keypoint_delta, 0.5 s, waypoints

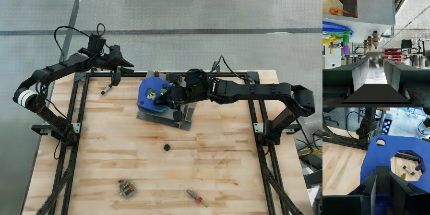R -15 759 386, -92 40 -1, -10 -21 97, 14. L -144 839 600, 88 46 10, -9 -4 100, 22. Camera 1023, -1 90 43, 100 1 0

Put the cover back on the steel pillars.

R476522543494490542510514514 L500500500
